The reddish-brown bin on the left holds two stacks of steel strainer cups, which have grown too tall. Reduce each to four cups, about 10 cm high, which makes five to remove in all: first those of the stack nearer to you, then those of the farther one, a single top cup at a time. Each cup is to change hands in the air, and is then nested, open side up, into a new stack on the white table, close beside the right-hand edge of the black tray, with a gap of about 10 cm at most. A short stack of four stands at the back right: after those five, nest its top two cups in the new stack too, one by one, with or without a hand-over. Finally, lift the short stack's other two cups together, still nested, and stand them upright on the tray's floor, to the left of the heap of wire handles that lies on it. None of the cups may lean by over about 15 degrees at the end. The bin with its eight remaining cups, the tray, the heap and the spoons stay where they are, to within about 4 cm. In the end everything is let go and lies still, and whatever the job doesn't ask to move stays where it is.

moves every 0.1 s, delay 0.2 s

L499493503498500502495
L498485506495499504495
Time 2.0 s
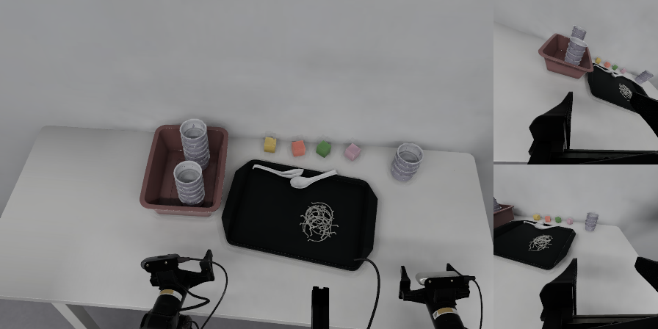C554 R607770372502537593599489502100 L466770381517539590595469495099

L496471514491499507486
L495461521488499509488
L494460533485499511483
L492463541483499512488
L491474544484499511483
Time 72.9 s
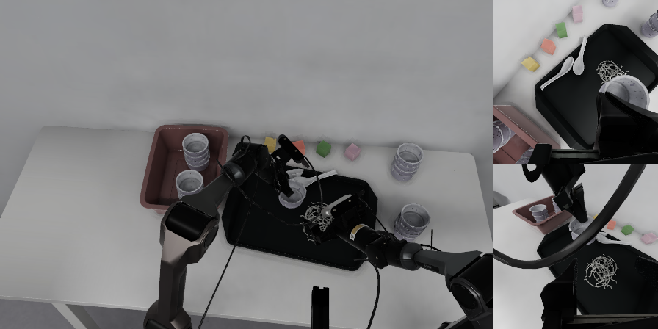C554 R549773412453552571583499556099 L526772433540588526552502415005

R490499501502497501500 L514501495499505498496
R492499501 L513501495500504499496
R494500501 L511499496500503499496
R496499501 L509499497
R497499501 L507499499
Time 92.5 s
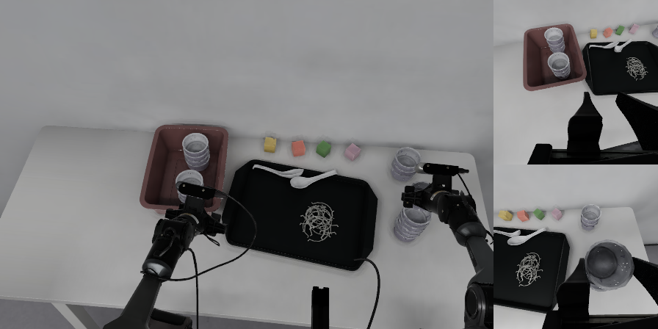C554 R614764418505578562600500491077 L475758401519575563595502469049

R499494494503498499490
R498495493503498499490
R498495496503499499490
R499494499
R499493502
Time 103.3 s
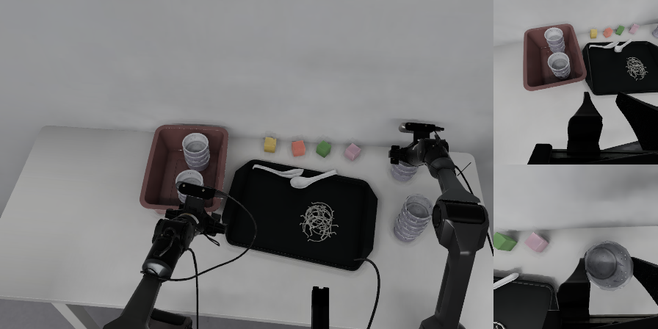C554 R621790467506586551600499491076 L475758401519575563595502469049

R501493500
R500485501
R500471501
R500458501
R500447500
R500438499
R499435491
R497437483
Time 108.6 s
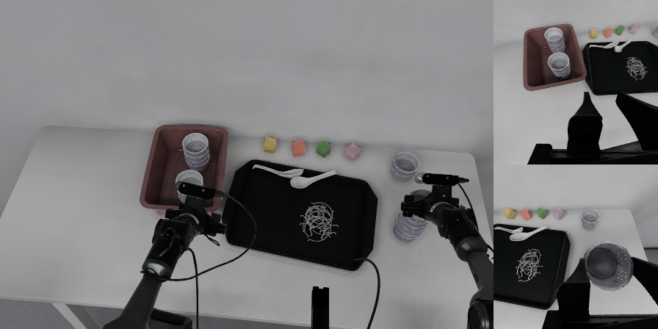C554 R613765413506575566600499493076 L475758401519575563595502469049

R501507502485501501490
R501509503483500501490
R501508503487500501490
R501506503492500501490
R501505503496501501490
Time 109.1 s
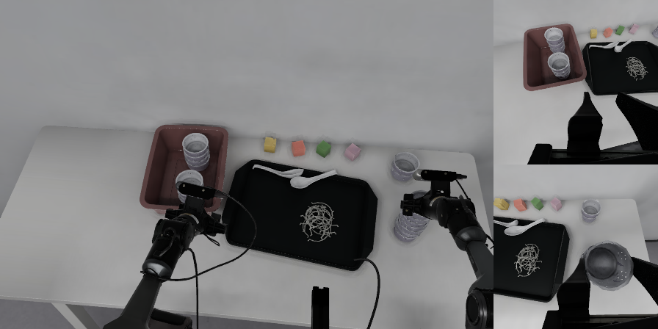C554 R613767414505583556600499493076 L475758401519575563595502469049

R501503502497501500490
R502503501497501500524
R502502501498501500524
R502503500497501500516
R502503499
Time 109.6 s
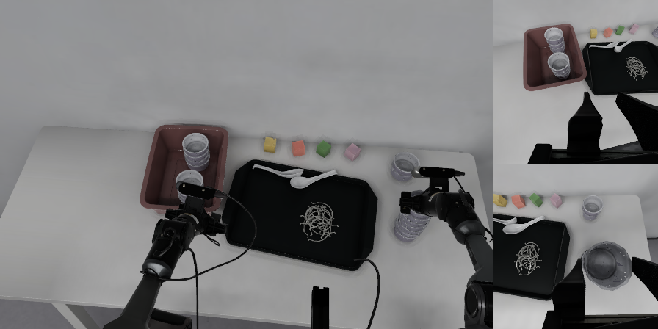C554 R613767415504585553600499493090 L475758401519575563595502469049

R501503499
R501502499
hold
R501492501
R501483502
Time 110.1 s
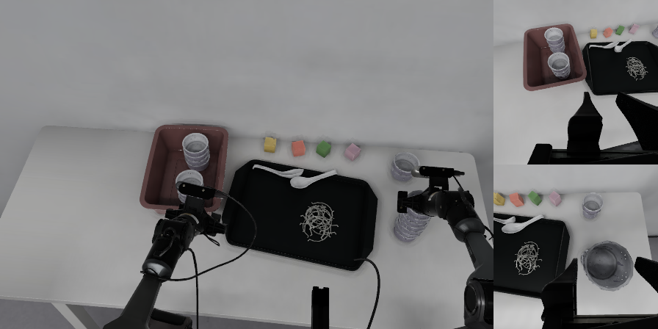C554 R613768415504586551600499493099 L475758401519575563595502469049

R501473503
R501467503
R502472515
R503479526
R505493536500500500500
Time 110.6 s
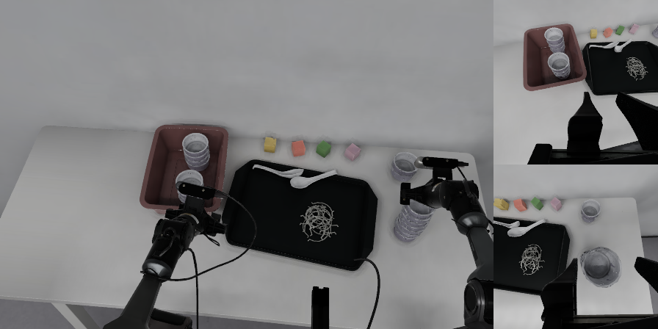C554 R613760417505586550600499492099 L475758401519575563595502469049

R506504539
R506508538500501500500
R506513538
R506516538
R506517537
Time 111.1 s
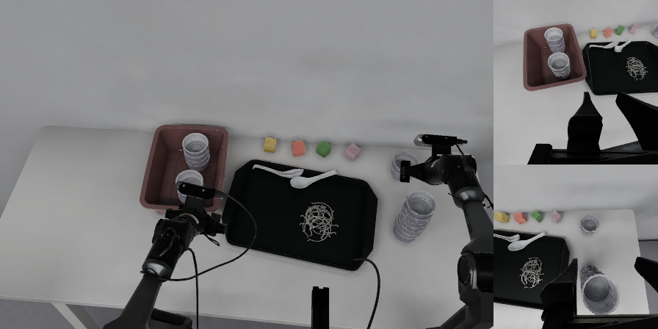C554 R615758432505587550600499492099 L475758401519575563595502469049

R506520536
R506523535
R506524533
R505525533
R505522531
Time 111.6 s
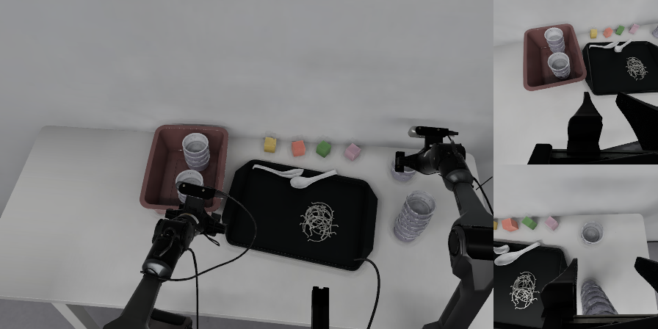C554 R617769445506587548600499491099 L475758401519575563595502469049

R504519527
R504515523
R504511519
R504508516
R503506514
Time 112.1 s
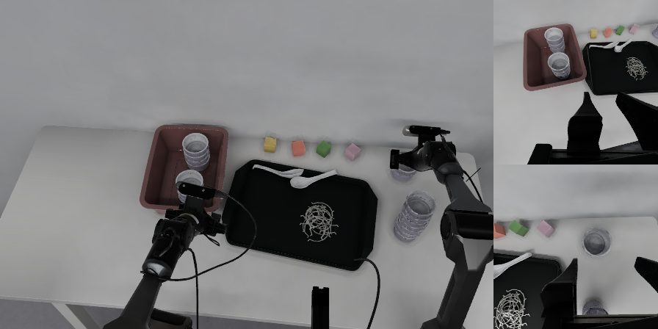C554 R619780455506588548600499491099 L475758401519575563595502469049

R503504512
R502502511
R502501511
R502501510
R503502510
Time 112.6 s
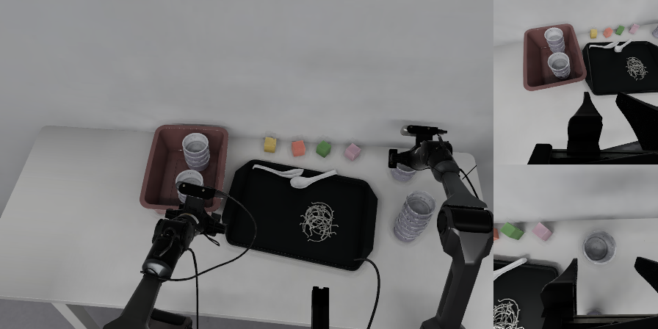C554 R619784459506587548600498491099 L475758401519575563595502469049

R503500508
R502498506
R501496505
R501495505
R501495505
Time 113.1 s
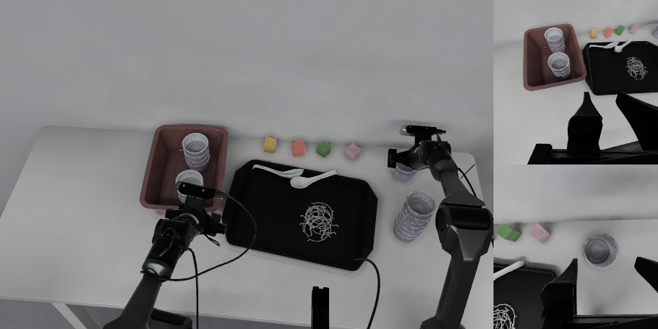C554 R620786461506587548600498491099 L475758401519575563595502469049

R501495504
R501496503
R501497502
R501498501
hold
hold
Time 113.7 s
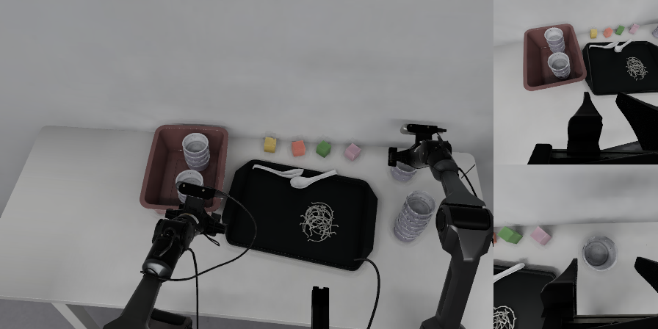C554 R620785462506586550600499491099 L475758401519575563595502469049

hold
R500505502
R500511505
R500517506
R500522506
R500523504
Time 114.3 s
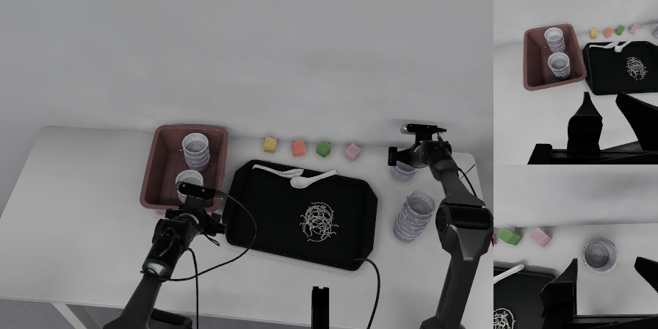C554 R620786463506586551600499491099 L475758401519575563595502469049

R500522503
R500522502
R500524499
R500526498
R500527497
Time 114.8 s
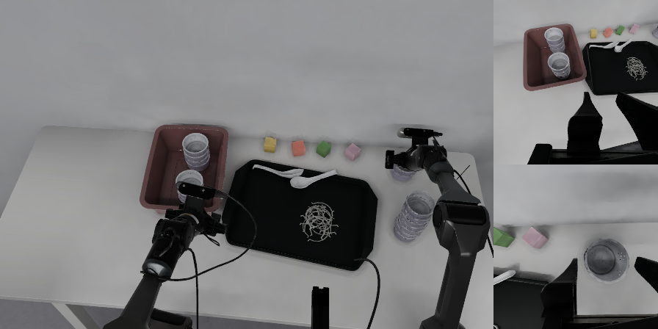C554 R620793465506585552600499491099 L475758401519575563595502469049

R501526497
R500524496
R500518496498501501491
R500512496498501501491
R500508496498501500495
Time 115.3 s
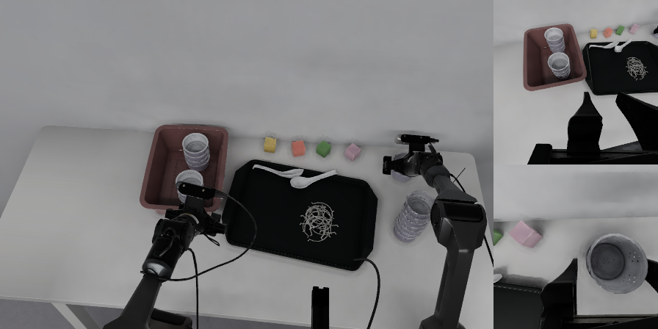C554 R620801466505585552600499491097 L475758401519575563595502469049

R500507496
R500507496
R499507496
R500507496498500500471
R500505497498499500471
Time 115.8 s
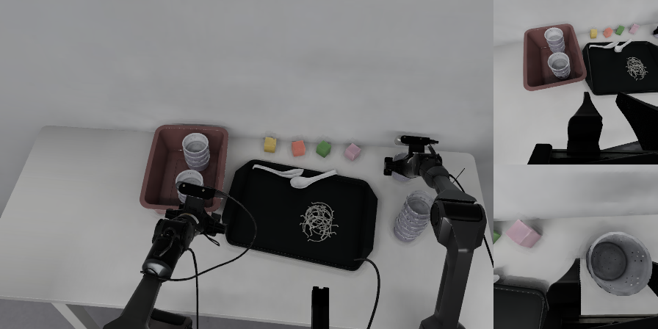C554 R620802465505586551600500490091 L475758401519575563595502469049

R499503499499499500484
R500502499499500500488
R500502499499500500488
R500502499499500500488
R499492499
R500483499
R500470499
R500458500
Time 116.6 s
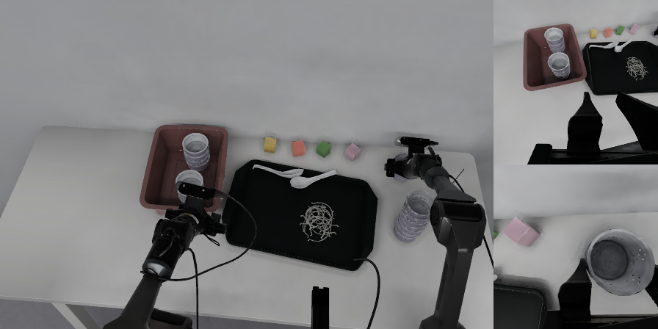C554 R620803465505586550600500490074 L475758401519575563595502469049

R493449501502498500490
R486446500503497500490
R474457496503494500490
R462467492503492500490
R456475490503490500490
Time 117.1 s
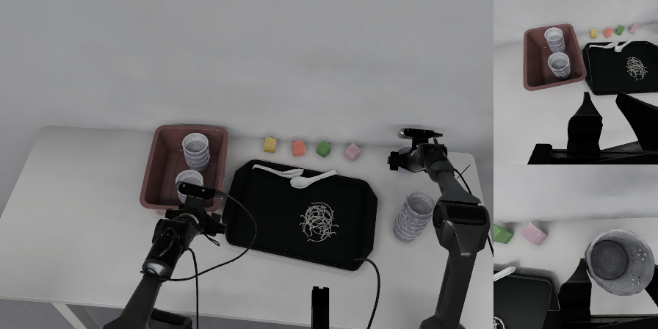C554 R619791463505588548600499491074 L475758401519575563595502469049

R454481487502490500490
R454483487502490500490
R454482488503491501490
R467484493503494501490
R468485493504493501490
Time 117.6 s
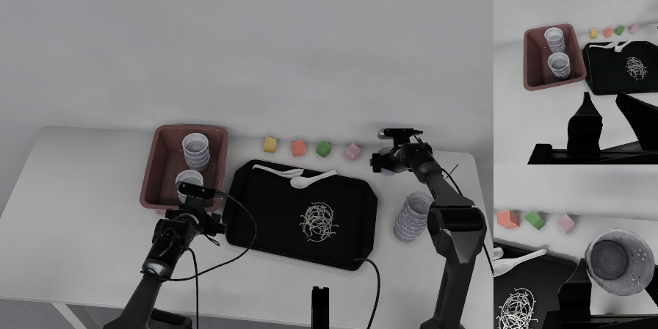C554 R602786458499588548600499504074 L475758401519575563595502469049

R465486492504492501490
R458487489504491501490
R466487493504493501490
R466488493504493501490
R464489492504492501490
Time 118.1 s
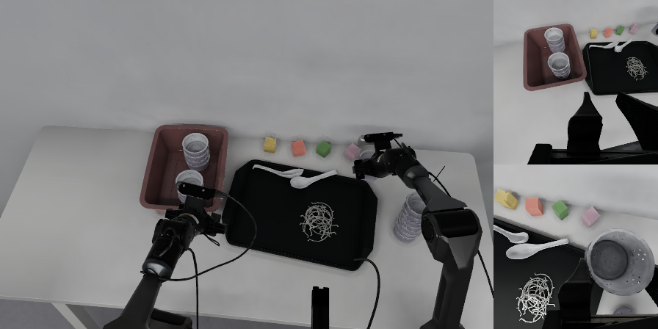C554 R588785453494588547599499515074 L475758401519575563595502469049

R458490490504491501490
R467489493504493501490
R467489493504493501490
R465489492504492501490
R459490489504491501490
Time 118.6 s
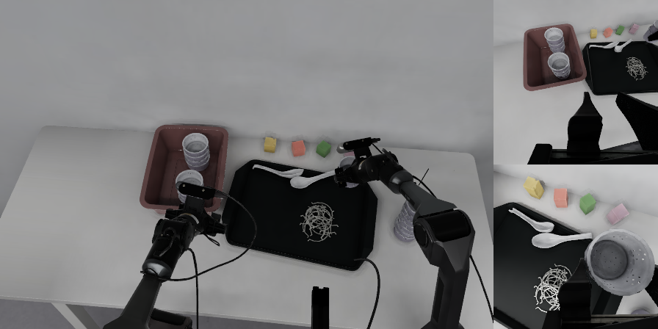C554 R575786449488588545596499526074 L475758401519575563595502469049

R468490492504493502490
R467490492504493502490
R464490491504492502490
R458491489504491502490
R466491492503493502490
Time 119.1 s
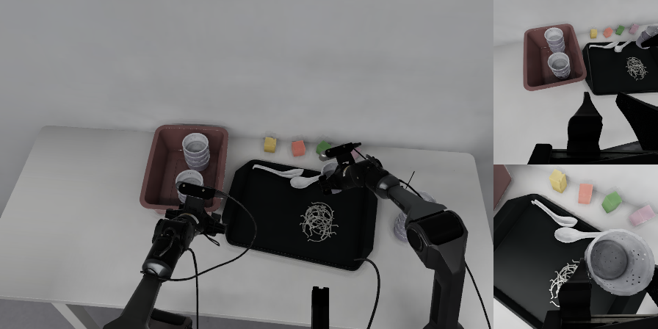C554 R562787445483588544593499536074 L475758401519575563595502469049

R466494492503493502490
R464496491503492501490
R457497490503490502490
R465495494503492502490
R465496495503493502490
